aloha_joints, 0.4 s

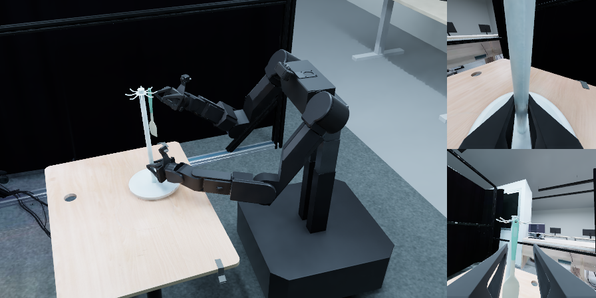R joints -34 12 14 -101 -25 8 10, 664 -111 356, 76 43 49, 46 -89 7, 44. L joints 39 -3 -25 60 20 -27 -14, 738 -36 90, 67 -72 -15, -73 -68 -1, 18. Torso joints 180. Base. Camera 865 1516 1219, -22 -80 -56, -96 27 0
[0.686, -0.049, -0.437, 1.044, 0.347, -0.471, -0.247, 0.18, -0.588, 0.217, 0.246, -1.755, -0.434, 0.133, 0.173, 0.44, 0.180, 0.000, 0.000, 0.000]

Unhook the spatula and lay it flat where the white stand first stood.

[0.705, -0.010, -0.439, 1.015, 0.345, -0.455, -0.237, 0.00, -0.588, 0.217, 0.246, -1.755, -0.434, 0.133, 0.173, 0.45, 0.180, 0.000, 0.000, 0.001]
